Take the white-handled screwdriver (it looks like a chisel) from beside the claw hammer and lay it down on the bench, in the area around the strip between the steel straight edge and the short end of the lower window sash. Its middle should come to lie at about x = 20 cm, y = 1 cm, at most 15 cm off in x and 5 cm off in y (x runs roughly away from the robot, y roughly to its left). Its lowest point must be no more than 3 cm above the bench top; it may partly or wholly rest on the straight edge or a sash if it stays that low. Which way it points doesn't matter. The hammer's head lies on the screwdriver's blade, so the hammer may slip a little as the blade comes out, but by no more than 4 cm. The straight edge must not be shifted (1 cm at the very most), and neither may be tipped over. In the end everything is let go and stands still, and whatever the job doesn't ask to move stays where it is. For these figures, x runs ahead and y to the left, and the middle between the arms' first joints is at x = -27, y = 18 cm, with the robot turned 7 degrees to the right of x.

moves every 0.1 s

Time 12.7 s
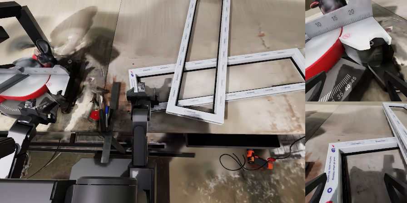C564 R491670354504537593600498496099e498681237 L376671336505537593595528483099e348675221

L506501500499500499500e504502502
L522502499496498497500e513506508
L546501497493497494500e526512517
L572493497493499489500e541516526
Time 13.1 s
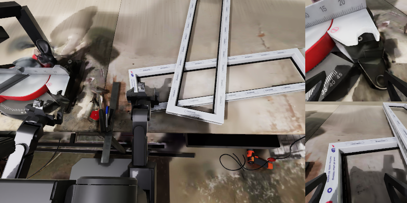C564 R491670354504537593600498496099e498681237 L385675334501547588596523486099e354677224

L582482494493500487500e548516531
L583473489494501486500e549513532
L577467486496502486500e546509530
L562468486497502488500e538505525
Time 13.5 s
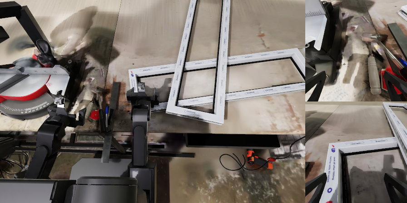C564 R491670354504537593600498496099e498681237 L414669328508557582599506486099e370682234

L539474491500502491500e525502517
L518482498502502495500e512501509
L504490500
L502491501
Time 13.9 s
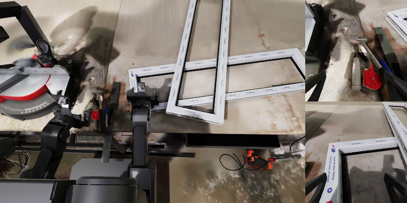C564 R491670354504537593600498496099e498681237 L420666326512557581599502485099e375683237

L502491502
L502491502
L502491502
L502491501
L502492501
L502493501
L501494501
L501494501
L502494501
L502494501
L502495501
L502494501
L501495501
L501495501
L501495501
L501495500
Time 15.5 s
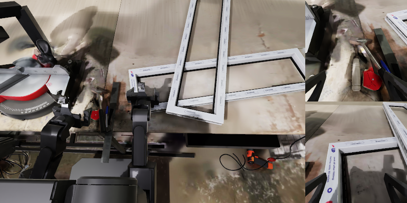C564 R491670354504537593600498496099e498681237 L420665326512557581599501485099e375683237

R507496500 L503506511496500500460
R514491499 L504517521491501501460
R515491499 L503515520493500501460
R522485499 L500522519492499502476e495499523
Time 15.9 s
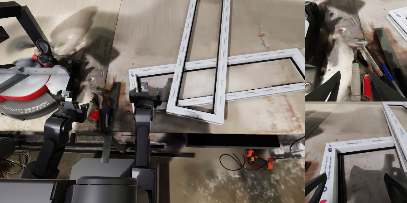C564 R494669353503539592600499497099e501680237 L422668332513563577599500484045e376683245

R523483499 L502527518489500502491e494498525
R529479500502501498500 L501526522490501504500
R518483501503501498500 L498519512494500502500
R512484502503501499500 L496519507497499502500
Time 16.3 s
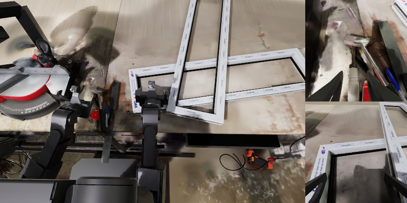C564 R501665352504539592600499497099e506678237 L424674338513570571598499483040e376682251

R511487501 L498520506e490499505
R514485502 L497523505496500502500e488499507
R512486502 L495517504497501504500
R506489502 L498513503
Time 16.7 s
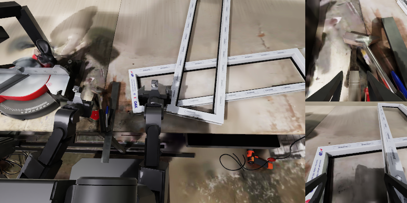C564 R504663352504539592600499496099e508678237 L423679339512571569599499483040e374682253

R504492501 L499513502
R503492502 L498515501
R503492502 L498516501e488499504
R503492502 L497516500e487499504
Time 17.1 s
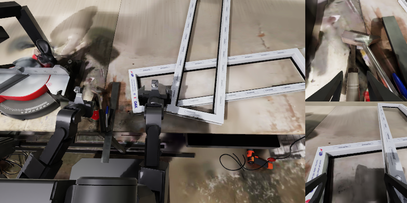C564 R504663352504538592600499496099e508678237 L424682340512571569599499484040e374682253

R503492502 L497515501499501503500
R503492502 L497510501
R503494501 L498509499
R502497500 L497507499
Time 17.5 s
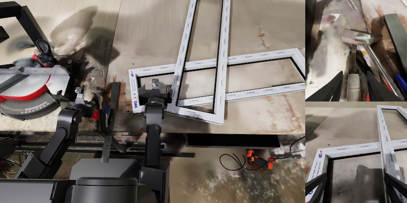C564 R504662352504537593600499496099e509677237 L424683340512571570599499484040e372682253

L497507499
L497507499
L497507499
L498507499
L498506499
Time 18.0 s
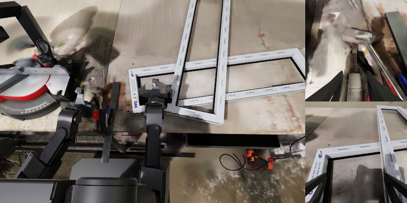C564 R505661352504537593600499496099e509677237 L423684340512571569599500483040e372682253

L499503500
L499503500
L499503500
L499503500
L499502500
L499502500
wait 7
L499500497500500500495
L499500494500500500495
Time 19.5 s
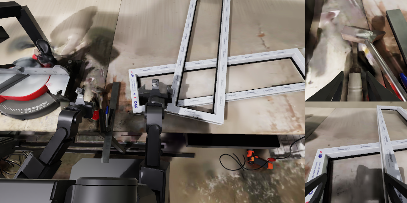C564 R505661352504537593600499496099e509677237 L423685340511572569599500483038e371682253

L498499492500500500494
L498498491500501500494
L497498489500502499494
L496498489500503499494
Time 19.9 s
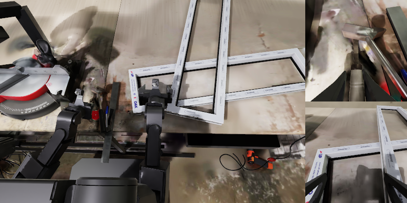C564 R505661352504537593600499496099e509677237 L422685339512572568598501481029e369682253

L496498489500503499494e487499495
L495498490501502499494e487499495
L495498490501503500494
L495498490500503499494
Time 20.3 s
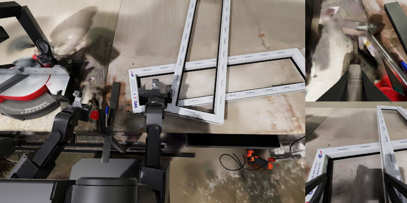C564 R505661352504537593600499496099e509677237 L421685337515572568597501477022e364681252

L497497487500502499494
L497497485500501500495
L498495481497500500507
L498492479495500500500
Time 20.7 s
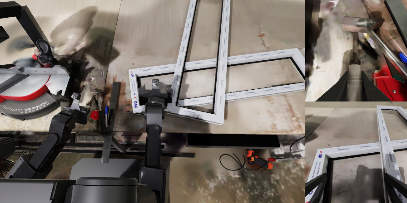C564 R505661352504537593600499496099e509677237 L419685332515575564597501476022e362681250

L498489476495500500500
L498487474495500501500
L499488473
L499489474e505502470
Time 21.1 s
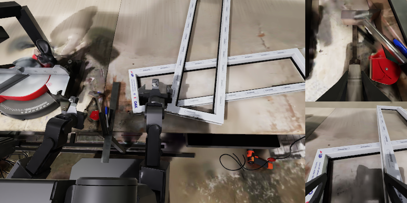C564 R505661352504537593600499496099e509677237 L418683324513579559597502475022e362681247

L498483477504500497500e506502470
L498475483506499495500
L497459493511498495500
L498449495513499495500
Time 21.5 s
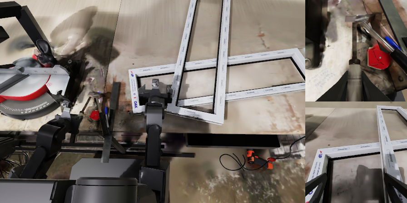C564 R505661352504537593600499496099e509677237 L416675319514574566597503476022e363681241

L502458495511500495500
L503468497509500495500e517502490
L503482498504499496500e517502490
L499489498501496496500
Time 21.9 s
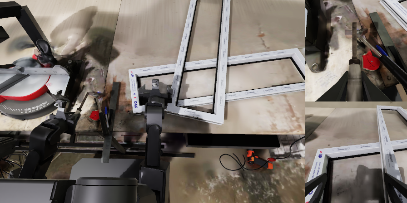C564 R505661352504537593600499496099e509677237 L418666318518568571596502474022e365682240

L497494498501498498500
L498494498501498498500
L498494498501498498500
L498494498501498498500
L498494498
L498494498501498498500
L498494498501498498500
L498494498
L498494498
L498494498501498498500
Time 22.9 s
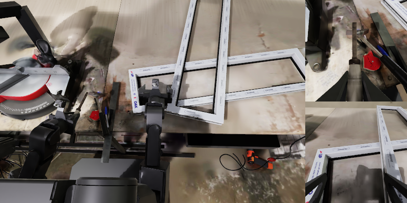C564 R505661352504537593600499496099e509677237 L417665318517568572597502475022e366682240

L499495498
L499497499
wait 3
L503499501500500499500e502500502
L512501506499500497500e504501511
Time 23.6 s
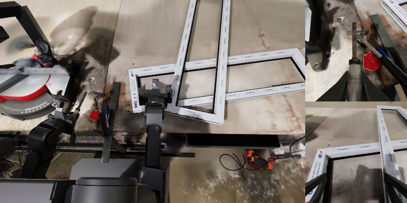C564 R505661352504537593600499496099e509677237 L417665318517567572597500477022e367682241

L526502512498501494500e508500526
L542504519498503494500e512499543
L552507523497504495500e516496554
L558509523496504496500e519492560
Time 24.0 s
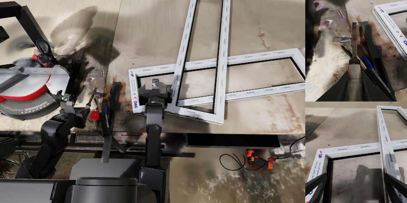C564 R505661352504537593600499496099e509677237 L431665325524567570597488478022e372681255

L559510523496503498500e521487564
L559510522496503500500e522481567
L554510521497502502500e522475566
L546509522499500505500e523471563
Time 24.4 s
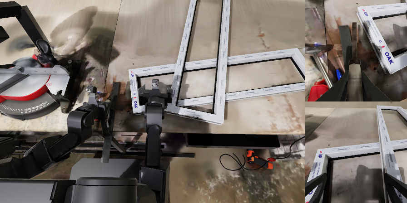C564 R505661352504537593600499496099e509677237 L451667332528569567596481480022e381674279

L537509522501498507500e522467558
L529509522502496508500e521466552
L520507522503495508500e518466544
L513506520503496508500e515470535
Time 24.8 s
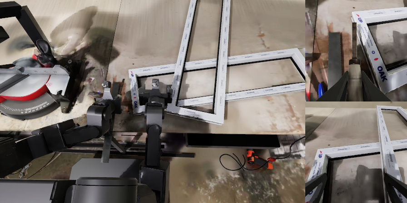C564 R505661352504537593600499496099e509677237 L462668340519569570598486486022e388662297

L507503518504496507500e511476526
L503504512502497505500e507484516
L502503507501500504500e503492508
L501503504
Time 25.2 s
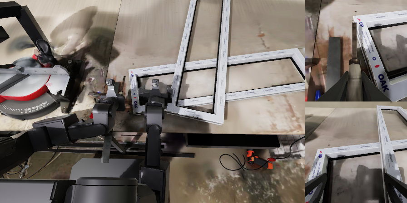C564 R505661352504537593600499496099e509677237 L463669343515568572599490489022e391658303

L500502503
L500502503
L500502503
L500502503
L500502503
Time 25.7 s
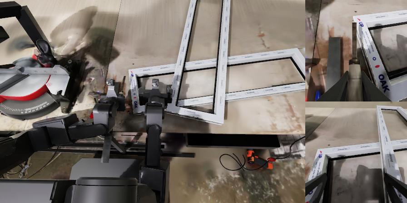C564 R505661352504537593600499496099e509677237 L463669343514568572599491489022e391657303

L500501503
L500500502
hold
hold
L501510501498500500500
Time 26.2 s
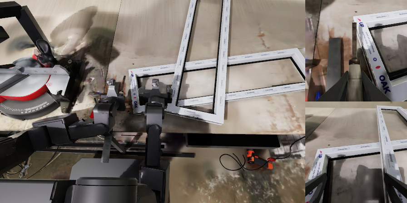C564 R505661352504537593600499496099e509677237 L463670344514568572599491489022e391658303

L502521501497500500500
L501525500496499500500e501518480
L500527496495499499500e501520477
L499524496495498498500
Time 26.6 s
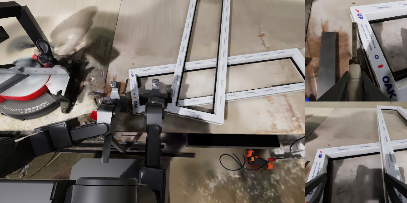C564 R505661352504537593600499496099e509677237 L465677344515570570599491487022e392661298

L497516499497499500500
L497513500
L498513499
L497515497498498499500
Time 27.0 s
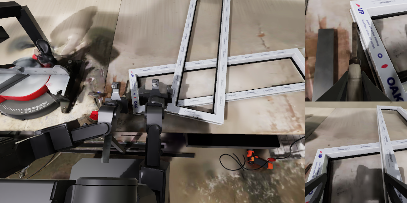C564 R505661352504537593600499496099e509677237 L465680344515570570599491487022e391663296

L497514497498498499500
L498513497497499500500
L498512498
L498509499
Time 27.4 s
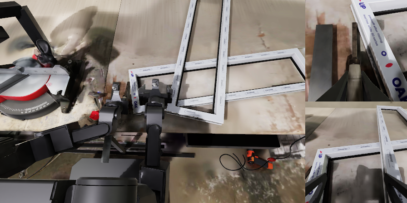C564 R505661352504537593600499496099e509677237 L464684344515570569599491487022e391665294

L498507498
L498505498
L498504498
L498504498
L498504498
L498504498
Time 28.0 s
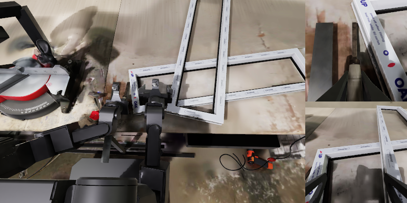C564 R505661352504537593600499496099e509677237 L464684344515571569599491488022e391665294

L499503498
L500502499
hold
hold
L500501499500499499514
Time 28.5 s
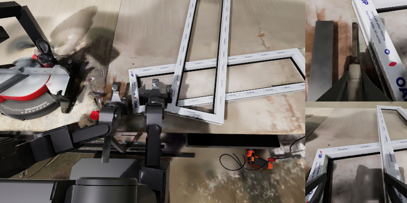C564 R505661352504537593600499496099e509677237 L464685344515571569599491489024e391665293

L500501499500499499512
L500501499499500500507
hold
hold
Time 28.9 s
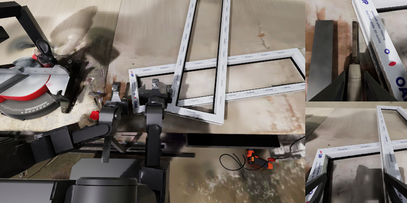C564 R505661352504537593600499496099e509677237 L464685344515571569599490489033e391666293

hold
L500493500
L500486499
L499468500506500500500
L501455498510501499500
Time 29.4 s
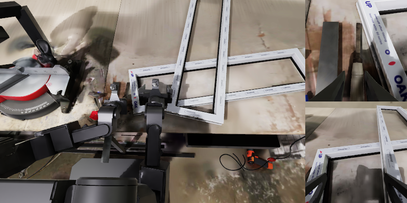C564 R505661352504537593600499496099e509677237 L463680343512572569599491492033e392664295

L501454495511502498500
L497459494512502498500e497502498
L498477495508502499500e497507492
L497497494
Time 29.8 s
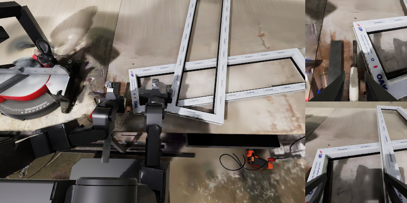C564 R505661352504537593600499496099e509677237 L463667341514562577599491489033e392662297

L498502497
L497501499
L497500499
L498500499
L498500499
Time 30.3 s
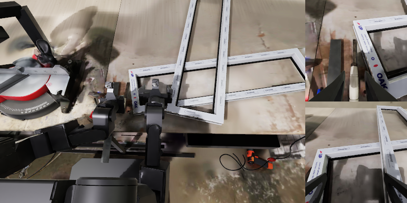C564 R505661352504537593600499496099e509677237 L463667341514562577599491489033e392662297

L497500499
L498500499
L498500499
L497500499
L497500499
L497500499
L498500499
L498500499
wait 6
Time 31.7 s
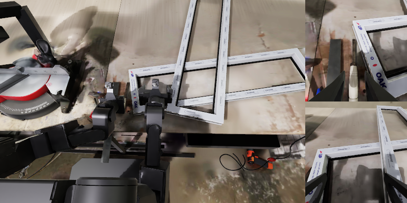C564 R505661352504537593600499496099e509677237 L463667341515562577599490489033e392663297

hold
hold
hold
hold
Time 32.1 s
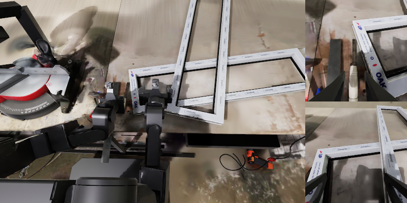C564 R505661352504537593600499496099e509677237 L463667341515562577599490489033e392663297

done
